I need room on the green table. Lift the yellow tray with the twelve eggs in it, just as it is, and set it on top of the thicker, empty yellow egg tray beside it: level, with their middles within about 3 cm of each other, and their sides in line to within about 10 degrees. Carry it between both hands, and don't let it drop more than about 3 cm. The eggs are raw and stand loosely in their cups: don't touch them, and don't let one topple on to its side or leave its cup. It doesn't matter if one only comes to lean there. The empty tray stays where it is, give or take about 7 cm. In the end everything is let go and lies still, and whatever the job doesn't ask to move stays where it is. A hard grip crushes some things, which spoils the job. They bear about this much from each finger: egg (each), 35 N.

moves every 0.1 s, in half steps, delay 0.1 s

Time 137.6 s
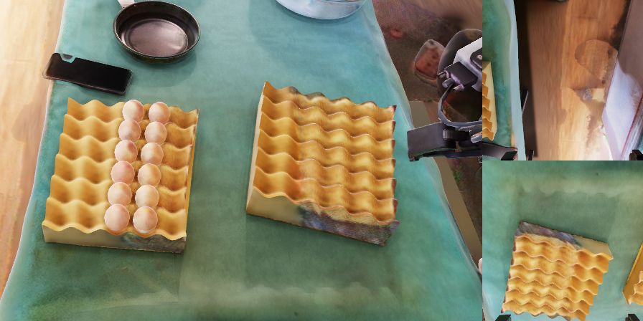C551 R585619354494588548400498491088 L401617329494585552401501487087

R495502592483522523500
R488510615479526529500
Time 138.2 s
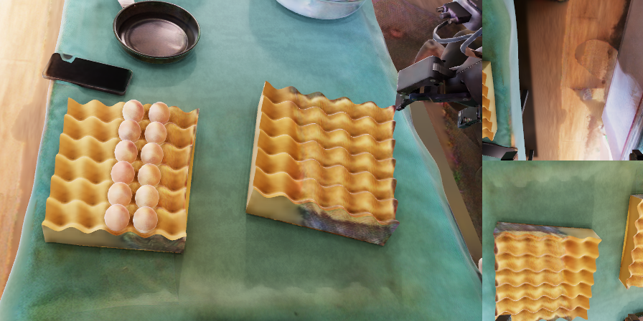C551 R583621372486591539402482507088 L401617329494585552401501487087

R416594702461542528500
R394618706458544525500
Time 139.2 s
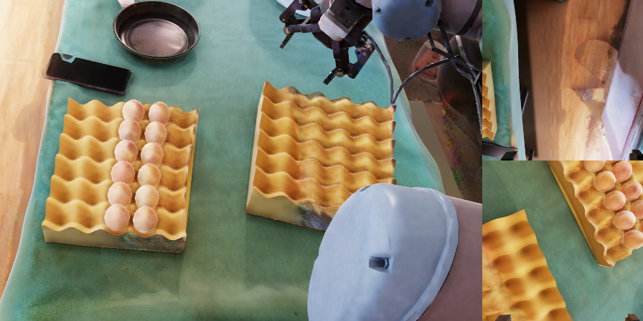C551 R551657423478597510418476553088 L401617329494585552401501487087

R365646574476526498500
R362650564475526497500
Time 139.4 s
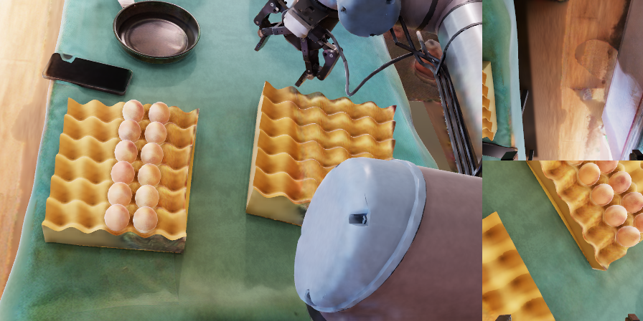C551 R543665427478597506421479558088 L401617329494585552401501487087

R364650552476526496500
R362652544478526494500
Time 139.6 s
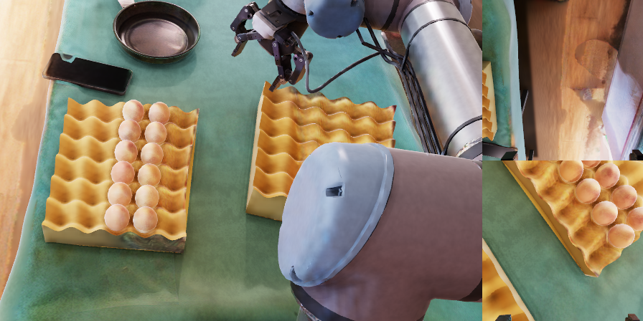C551 R533676432479598501425483564088 L401617329494585552401501487087

R370646535479524493500
R387626524482520493500
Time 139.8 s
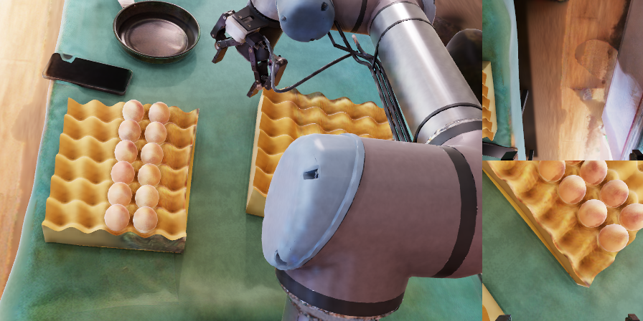C551 R525685435480598497429488569088 L401617329494585552401501487087

R417596516488514494500
R445562510492508496500
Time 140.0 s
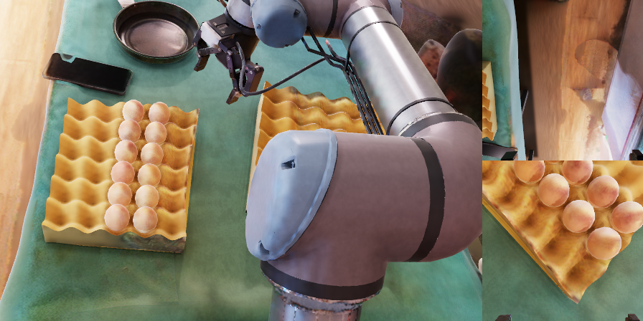C551 R518692436482598495432491572088 L401617329494585552401501487087

R468536504496504498500
R484520502
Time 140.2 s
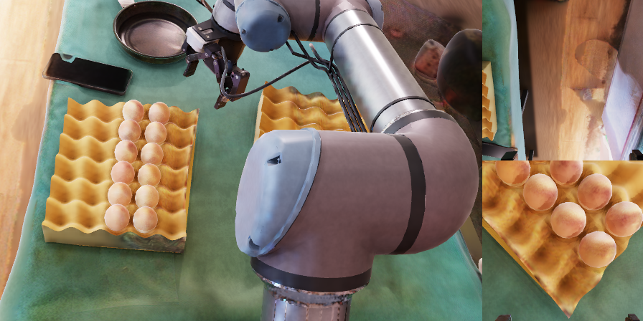C551 R515696437482598494433493573088 L401617329494585552401501487087

R491510502
R497506502
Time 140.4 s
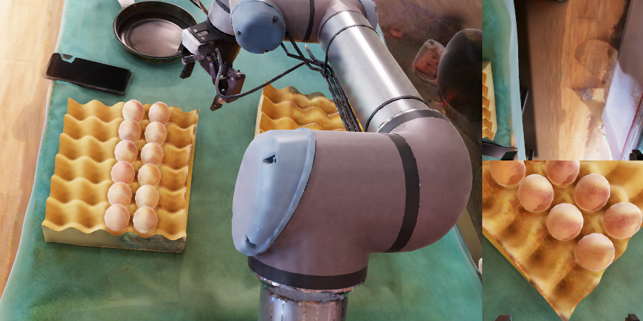C551 R515697437482598493433493574088 L401617329494585552401501487087

hold
hold
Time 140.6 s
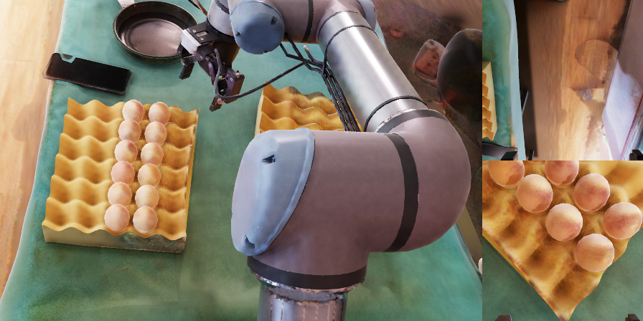C551 R514697437482598493433493574088 L401617329494585552401501487087

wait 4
L510510513498504501500
L534536547496516501500
L572580596488532501500
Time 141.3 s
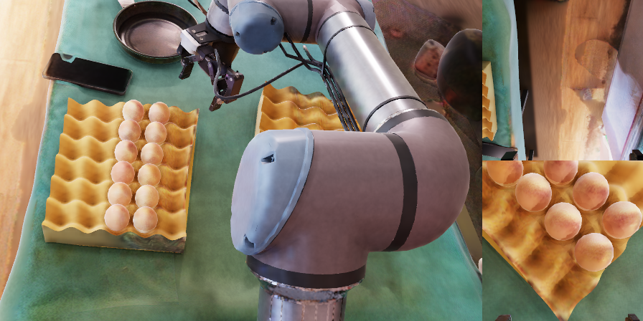C551 R514697437482598493433493574088 L402617330495585552401501488087

L617634645483552501500
L604620627486546501500
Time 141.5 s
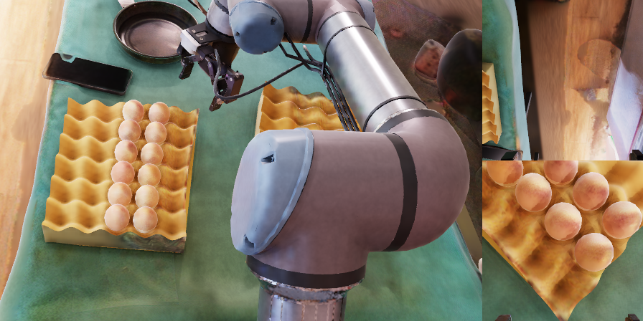C551 R514697437482598493433493574088 L405620334497586551400501493087

L635666646483558501500
L662710650482570499500
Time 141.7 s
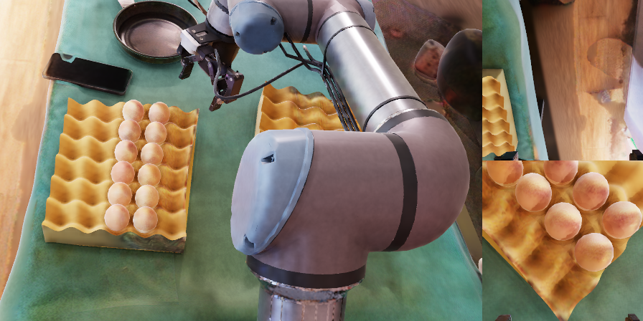C551 R514697437482598493433493574088 L412629343502588548400500504087

L635678618484558499500
L658720616483570498500
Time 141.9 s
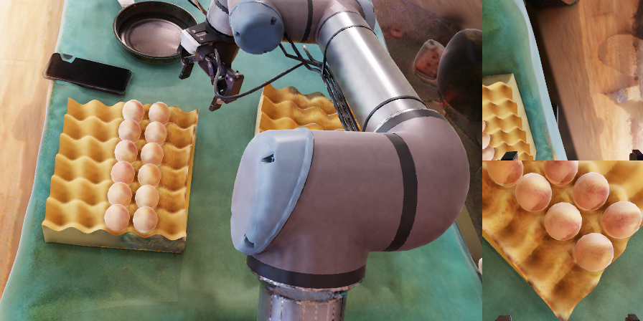C551 R514697437482598493433493574088 L420639352508590544401501517087

L617668579488552497500
L636704572486562495500
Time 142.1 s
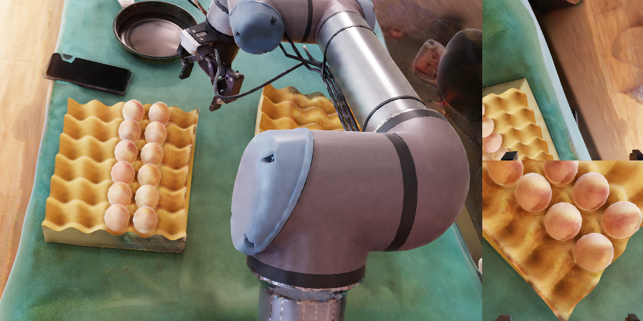C551 R514697437482598493433493574088 L429651359514591539404502530087

L645730557486566495500
L619688539489554496500
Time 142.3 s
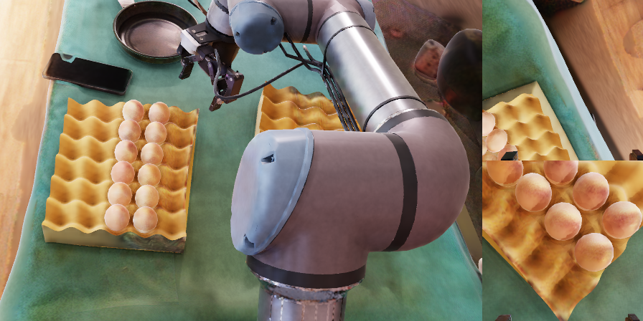C551 R514697437482598493433493574088 L437663364519592535409504541087

L618698525491556495500
L604680510491550495500
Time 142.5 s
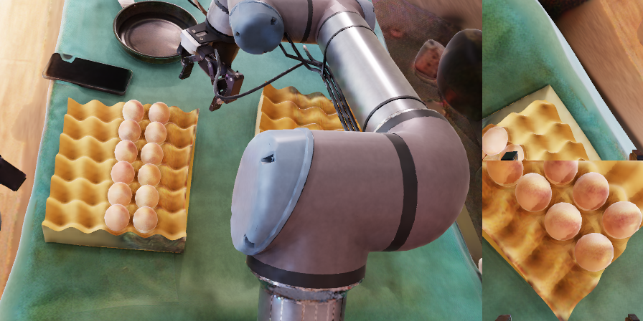C551 R514697437482598493433493574088 L445676367524592529415506552087

L585650502494542495500
L560606496495530496500
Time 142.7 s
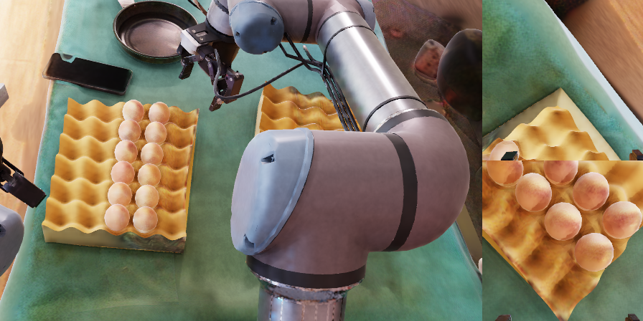C551 R514697437482598493433493574088 L451686368528593525421507561087

L536566495498518497500
L520536497499510498500
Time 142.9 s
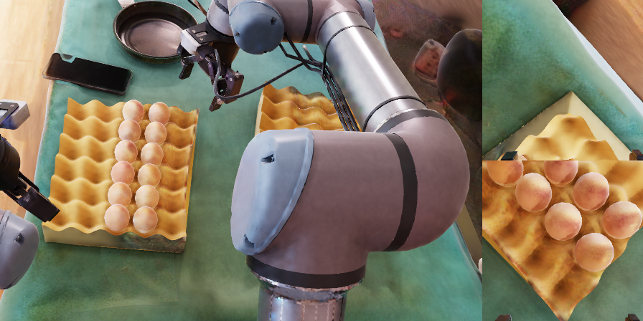C551 R514697437482598493433493574088 L455694368530593522425509566087

L510518497
L506508498
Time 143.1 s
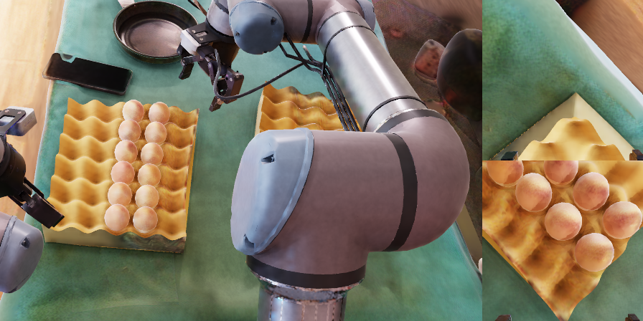C551 R514697437482598493433493574088 L457696367531593521427509568087

L503504498
hold
